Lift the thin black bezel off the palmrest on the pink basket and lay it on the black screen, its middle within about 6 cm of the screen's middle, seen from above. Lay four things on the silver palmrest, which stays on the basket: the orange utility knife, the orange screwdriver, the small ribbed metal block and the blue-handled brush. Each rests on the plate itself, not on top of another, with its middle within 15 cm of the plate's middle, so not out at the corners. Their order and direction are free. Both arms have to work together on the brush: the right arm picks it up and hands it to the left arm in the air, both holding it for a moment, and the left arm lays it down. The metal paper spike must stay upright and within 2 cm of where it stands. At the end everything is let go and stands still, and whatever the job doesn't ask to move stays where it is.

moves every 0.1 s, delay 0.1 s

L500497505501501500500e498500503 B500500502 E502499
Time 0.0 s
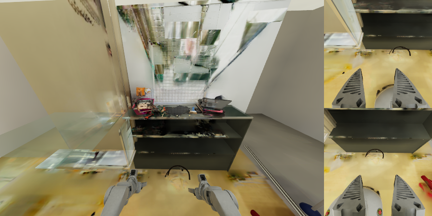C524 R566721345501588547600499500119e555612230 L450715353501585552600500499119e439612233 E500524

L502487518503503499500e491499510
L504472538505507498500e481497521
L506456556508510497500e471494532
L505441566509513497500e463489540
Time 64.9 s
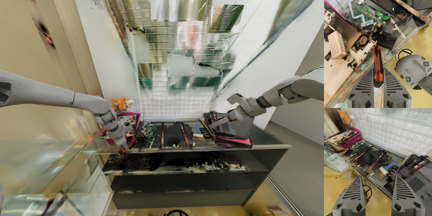C525 R589589379460576550579501561119e636553269 L437636373501596527574517435033e407497297 E500524

L510490500
L511490500
L512491500
L512491499
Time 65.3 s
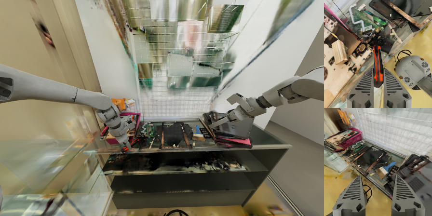C525 R589589379460576550579501561119e636553269 L441633373501596527575517435033e409494298 E500524

L511491499
L510490500
L510489500
L509488500
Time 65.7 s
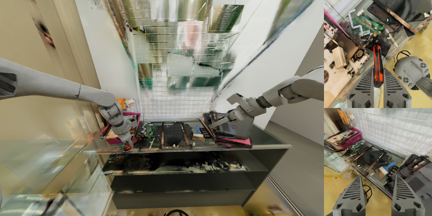C525 R589589379460576550579501561119e636553269 L446629373501596527574517435033e411492298 E500524

L507487500
L506486500
L505486500
L504485500
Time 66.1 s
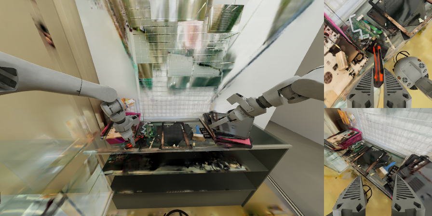C525 R589589379460576550579501561119e636553269 L449625373501596527574517435033e413490298 E500524

L503484500
L502484501
L501484501
L500484500
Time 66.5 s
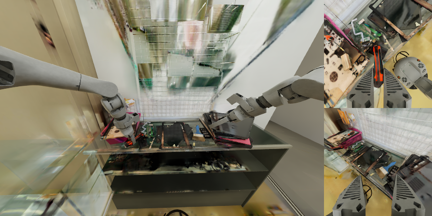C525 R589589379460576550579501561119e636553269 L450619373501596527574517435033e413487296 E500524

L500489500
L500495500
hold
hold
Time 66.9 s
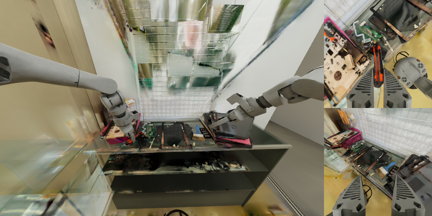C525 R589589379460576550579501561119e636553269 L449617374501596527574517435033e414486295 E500524

hold
L501493499
L501488498
L501489499
L501489500
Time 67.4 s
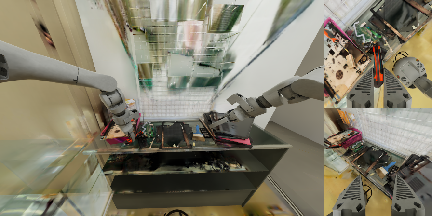C525 R589589379460576550579501561119e636553269 L450614373501596527574517435033e414484294 E500524

L500487500
L500485501
L500485501
L500491500
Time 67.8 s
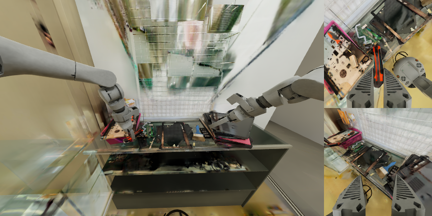C525 R589589379460576550579501561119e636553269 L450608373501596527574517435033e414482293 E500524

L499496500
hold
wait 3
L497500504500498500490e501501502
L489497514502492500490e500504504
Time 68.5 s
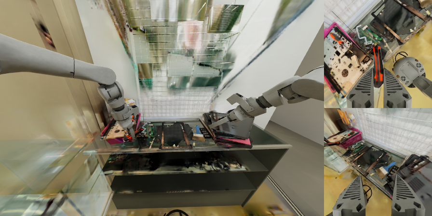C525 R589589379460576550579501561119e636553269 L450607374501596527575517436033e414482293 E500524

L476495526503486500490e499509508
L464494533503480500490e497514511
L453495533502475500490e496518514
L444498528500473500490e496520514
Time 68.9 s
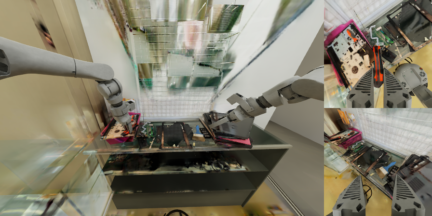C525 R589589379460576550579501561119e636553269 L438603386494595531589519458033e413486295 E500524

L439501520499472500490e496521514
L439504511498473500490e495522513
L444506503497475500490e495521511
L451507496496479499490e496519509
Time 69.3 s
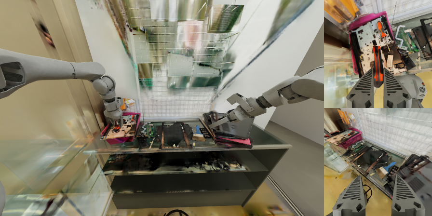C525 R589589379460576550579501561119e636553269 L415602392484595525598518493033e412493300 E500524

L462507494496485499490e497515507
L476506494497491500490e498509504
L489505496498496500490e499504502
L497503498
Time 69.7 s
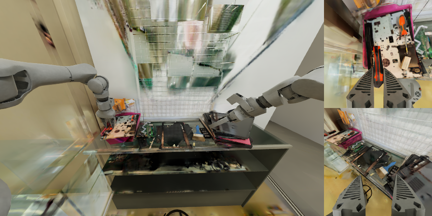C525 R589589379460576550579501561119e636553269 L405603390482596519598517507033e411497302 E500524

L499502499
hold
hold
R500500500500500499494 L501505504
R500500500500500499494 L501507509
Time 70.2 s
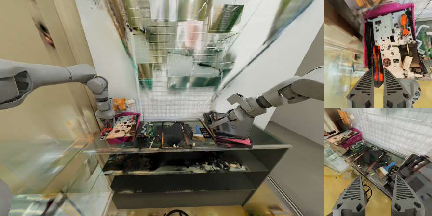C525 R589589379460577550579501561116e636553269 L405604391482597519598516507033e412498303 E500524

R500499501500500500490 L498509512
R500500500500500500494 L498510511e517499512
R500500500500500500490 L498513508e515498510
R499500500500500500493 L498507512
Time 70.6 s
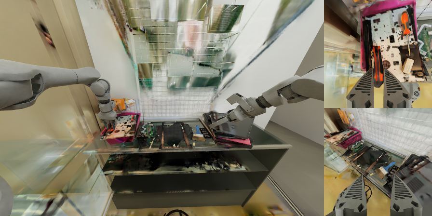C525 R589588380460577551579500561102e636553269 L405609394483597518598516507033e416500307 E500524

R499502499500500500489 L498509508
R499501500500500500494 L498514504
R500502499 L499510502
R500500500500500500493 L498507501
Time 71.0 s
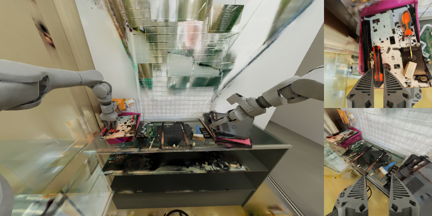C525 R589589379460577550579501561090e636553269 L405612395482597518598517507033e418500309 E500524

R500498501500500500493e498505503 L498505502e503496500
R500500500500500500489e498506504 L498504502e505495501
R500498501501500500494 L500499504
R501501500500500500489 L501499503501500501515
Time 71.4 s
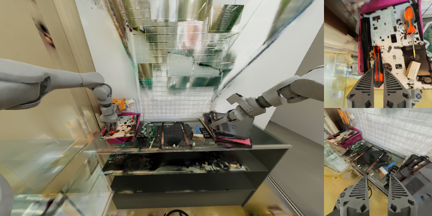C525 R589588380460576551579500561075e636554270 L405614395482597518598517507033e418500309 E500524

R501503500499500500493 L500500502501500501515
L500499502501500500515
R501496502 L500499502501500500505
L499499502
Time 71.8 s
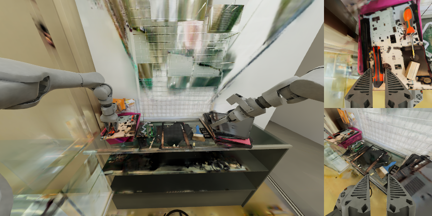C525 R589589380460577550579501561067e636554270 L405614395482597519598517507047e418500309 E500524

L499499502
hold
R500501500500500500494 L498495500
R500500500500500500494 L498492500
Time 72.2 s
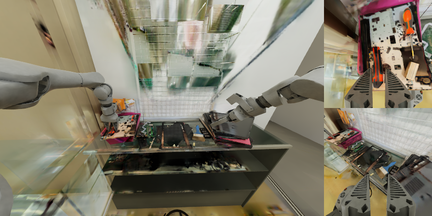C525 R589589380460577550579501561065e636554270 L405614396481596519598517507047e418499308 E500524

L500491500
R500501499500500500493 L501492499e508493501
R500501500500500500493 L501492499e509492501
R500502499 L503488503
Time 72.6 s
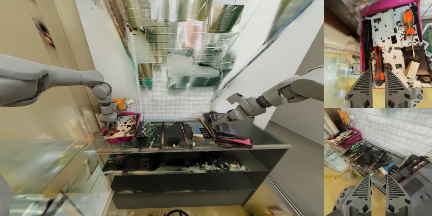C525 R589589380460576551579501561052e636554270 L404611395481596519598518507047e419498308 E500524

L504490503
R500499501500500500494 L503493500
R500500500500500500494 L502495499
L501495499
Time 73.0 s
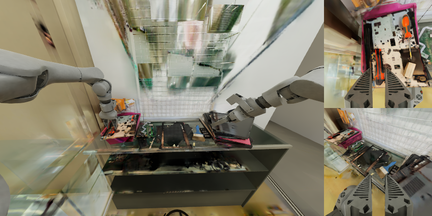C525 R589589380460577550579501561046e636554270 L404608396481596520598518507047e421496308 E500524

L502495498
R500502500 L502495499e508494501
L502496499e510494502
L504494503
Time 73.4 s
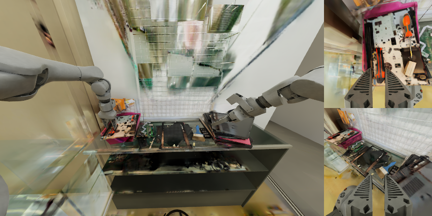C525 R589589379460577550579501561046e636554270 L404607395481596519598518507047e422495308 E500524

R500499500500500500493 L504495503
R500499500500500500493 L503497501
L503497500
L502497500
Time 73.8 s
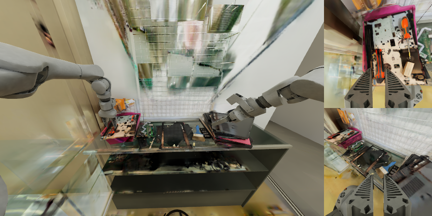C525 R589589379460577550579501561038e636554270 L404605396481596520598518507047e424493308 E500524

L502497500e508496502
L502497499e509495502
L504494503
L504495503
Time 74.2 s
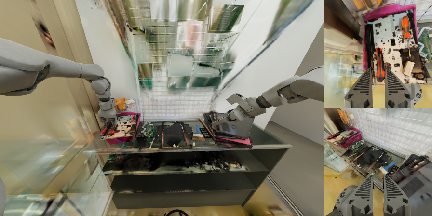C525 R589589380460577550579501561038e636554270 L404604396481596519598518507047e425492308 E500524

L502496501
L502497500
L502497499
L502498499e508497502
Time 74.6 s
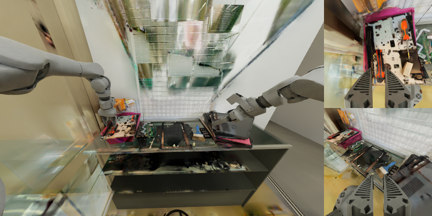C525 R589589380460577550579501561038e636554270 L404603396481596520598518507047e426491308 E500524

L503499499e508497502
L504497503
L504498502
L503500501
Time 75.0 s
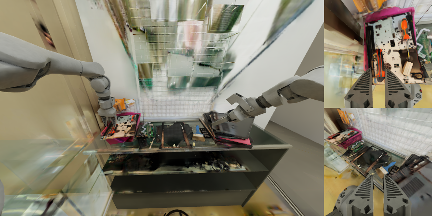C525 R589589380460577550579501561038e636554270 L404603396481596519598518507047e427491308 E500524

hold
hold
hold
hold
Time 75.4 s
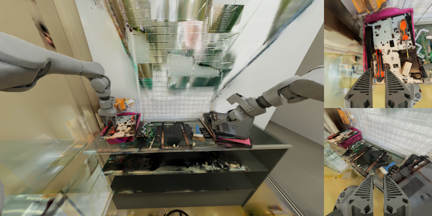C525 R589589380460577550579501561038e636554270 L405603396481596519598518507047e427491308 E500524

hold
R499501501e500501500
R496503504500500502500e499502502
R492504508500501504500e498505504
R486504513500501507500e496507508
R481503517500502509500e495509511
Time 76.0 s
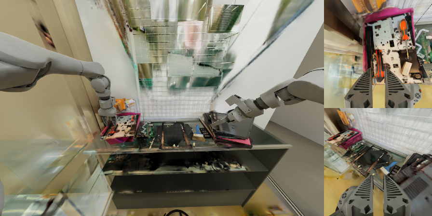C525 R586592381457576549579506560038e635556272 L405603396481596519598518507047e427491308 E500524

R477502522500503511500e494509514
R472502525499503512500e492509518
R468500528499503512500e490509521
R463497531499503513500e488507524
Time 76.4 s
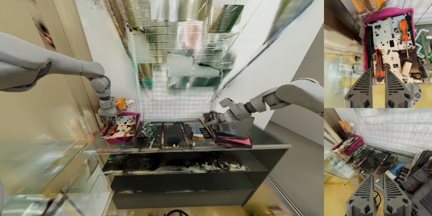C525 R575597388447571548580522556038e632559278 L405603396481596519598518507047e427491308 E500524

R460497532498504513500e487506525
R459496533497505512500e486503527
R458495533497505510500e484499529
R459495533496505508500e483496530
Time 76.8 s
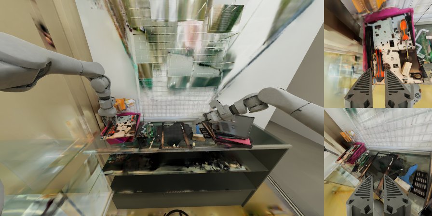C525 R559601398439565546578539549038e627561287 L405603396481596519598518507047e427491308 E500524

R462495532495506507500e483492531
R466495531494507505500e483488530
R471497529494507502500e483484529
R477497527494507499500e483481528
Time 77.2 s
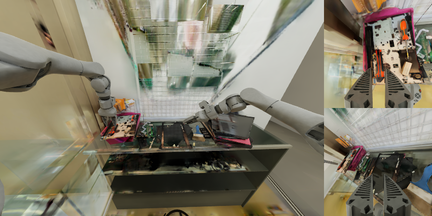C525 R545605407439567543579549536038e620558298 L405603396481596519598518507047e427491308 E500524

R485497526494508497500e484479525
R493497524494509496500e485478522
R500497523495509494500e486477519
R506497521496509493500e488476516
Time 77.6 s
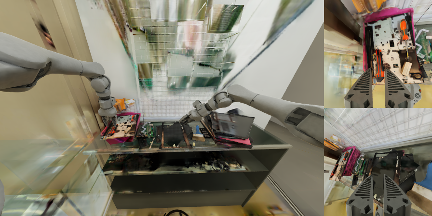C525 R543609413449576540586547520038e615550307 L405603396481596519598518507047e427491308 E500524

R511494519497509493500e490477513
R515492517498509493500e491478511
R516492515498508493500e492480509
R515492512499506494500e492483508
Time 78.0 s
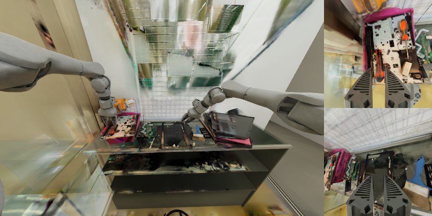C525 R549610417462583541592539507038e611543311 L405603396481596519598518507047e427491308 E500524

R511491511500504496500e494487506
R506494507500503498500e496492504
R502496505e497496502
R500498503
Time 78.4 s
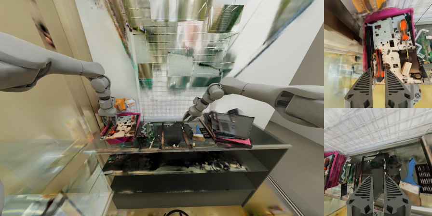C525 R552608420467585541594535503038e610539312 L405603396481596519598518507047e427491308 E500524

R500499502
R499499502
R499499502
hold
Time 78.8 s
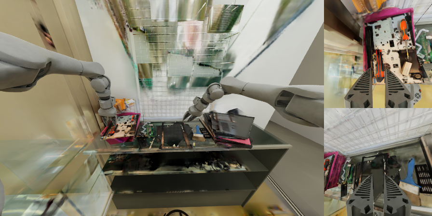C525 R552608420467585542594535503038e610539312 L405603396481596519598518507047e427491308 E500524

R502505502500501499500e498500502
R509517505498504496500e495499503
R519532508497509492500e491498506
R531538511497513488500e490497507
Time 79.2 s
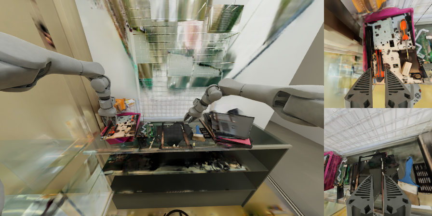C525 R557616421475588541595530496038e608539313 L405603396481596519598518507047e427491308 E500524

R543538512498515485500e488495508
R552532512499515484500e488493508
R554522511500514484500e488493507
R548511510501512486500e490493506
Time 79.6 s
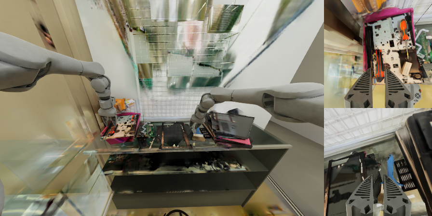C525 R578632424504592540596507474038e605537315 L405603396481596519598518507047e427491308 E500524

R530503507501508491500e493495504
R511498505501503497500e497498502
R502498503
hold
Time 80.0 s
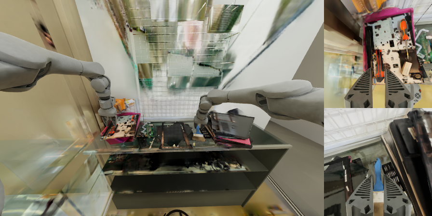C525 R585633425513591540595500468038e603536317 L405603396481596519598518507047e427491308 E500524

hold
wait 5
R499507499500499500500
R498513498500497500500
R498513497
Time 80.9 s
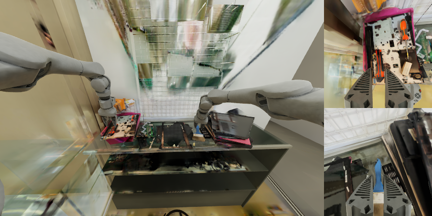C525 R585634426512590541595501470038e603536317 L405603396481596519598518507047e427491308 E500524

R501515497
R501517498
R501515499
R500510499
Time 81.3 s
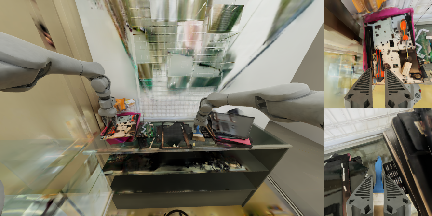C525 R585639425512591541596501471038e603538316 L405603396481596519598518507047e427491308 E500524

R501508500
R501507500
R501506499
R500504499500500499494
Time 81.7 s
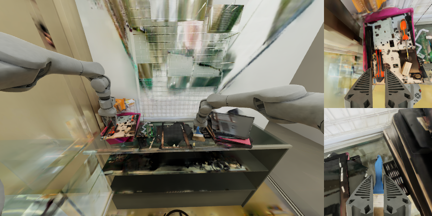C525 R585640426512591541596501471038e603539317 L405603396481596519598518507047e427491308 E500524

R500504499500500499494
R501503499
R501503499
R501503499
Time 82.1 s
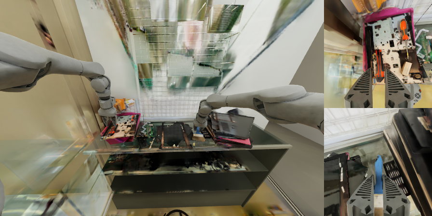C525 R585640425512590541596501471031e603539317 L405603396481596519598518507047e427491308 E500524

R501502499
R501501500500500500469
R500501500500500500469
R500501500500500500476
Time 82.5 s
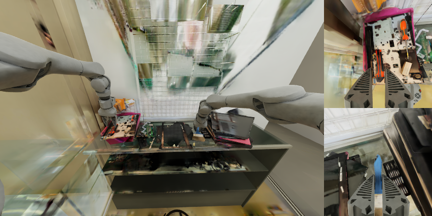C525 R585641425512590541596500471026e603539316 L405603396481596519598518507047e427491308 E500524

R500501500500500500476
R500501500500500500476
R500495500501500503490
R499489500501500505490
R496485499502500506490
R490483500502500507490
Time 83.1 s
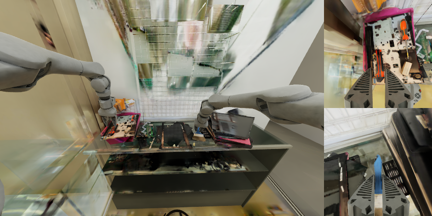C525 R585639424509591542596504471026e606539315 L405603396481596519598518507047e427491308 E500524

R489484499502500506490
R488485498502500504490
R489485497
R491484497
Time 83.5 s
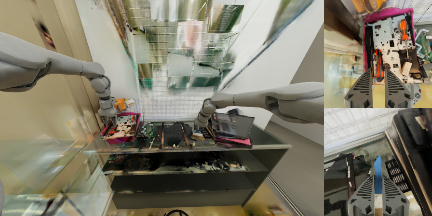C525 R581636423504590543595509472026e609536313 L405603396481596519598518507047e427491308 E500524

R492482497
R491482497
R492482497
R492482497
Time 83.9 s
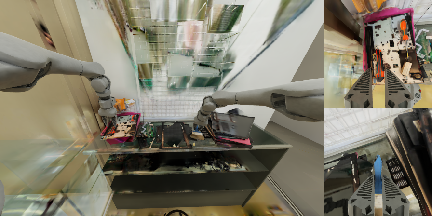C525 R579631420504590543595509472026e611534311 L405603396481596519598518507047e427491308 E500524

R494486499e501489499
R496491502e499491500
R497493504
R496494503
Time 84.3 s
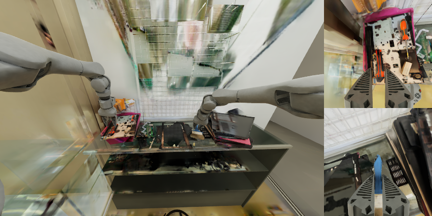C525 R578629420504590543595510471026e612531311 L405603396481596519598518507047e427491308 E500524

R497496502
R497496502
R498497501
R499498501
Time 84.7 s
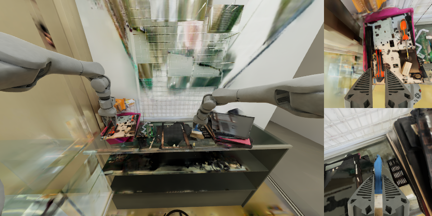C525 R578628420504590544595510471026e612531311 L405603396481596519598518507047e427491308 E500524

hold
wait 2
R498498502e499499501
R493493508503496500490e499497501
R485486516507491499490e500495500
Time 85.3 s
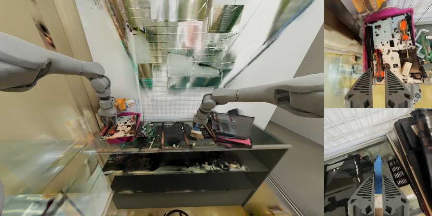C525 R576627422502589545596512473026e612530311 L405603396481596519598518507047e427491308 E500524

R479480521510486498490e499492500
R470474524512483497490e499490500
R461468525513479497490e497487501
R450464521514475497490e497485501
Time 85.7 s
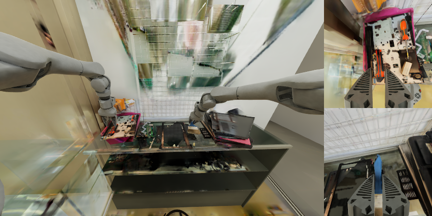C525 R564617431492581558599511498026e611526311 L405603396481596519598518507047e427491308 E500524

R444462513514471495490e497484500
R438463503513469494490e497483500
R436468491511467494490e497482499
R437474479509465493490e497481498
